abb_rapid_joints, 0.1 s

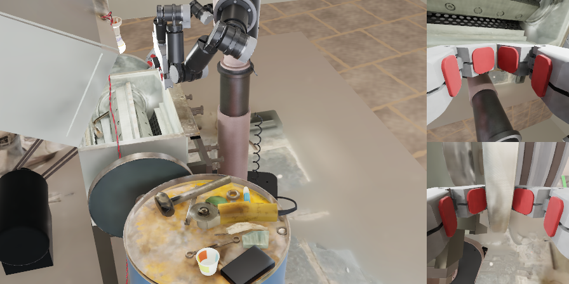R joints -100 73 -144 121 -21 -71 -143, 464 -258 -3, 57 21 -79, 33 -94 -1, 15. L joints -118 -113 139 -134 -31 146 -106, 293 135 177, 5 -35 -94, 36 -87 34, 0. Torso joints 198. Base. Head 24 60. Camera -86 2080 1378, 7 -79 -61, -100 -9 0
T_ROB_R: MoveAbsJ [-100.2,73.1,-144.1,121.2,-20.5,-71.1,-143.3], vmax, fine, tool0;
T_ROB_R: g_MoveTo 15.0;
T_ROB_L: MoveAbsJ [-117.8,-112.8,138.6,-133.8,-30.8,145.9,-106.2], vmax, fine, tool0;
T_ROB_L: g_MoveTo 0.0;
Set_torso [198.1];
Set_base [0.0,0.0,0.0];
Set_head [24.0,60.0];

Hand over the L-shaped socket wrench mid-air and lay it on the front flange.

T_ROB_R: MoveAbsJ [-100.8,73.1,-143.9,120.7,-20.7,-70.6,-143.2], vmax, fine, tool0;
T_ROB_R: g_MoveTo 14.6;
Set_base [-0.1,0.0,0.0];
Set_head [23.9,60.0];
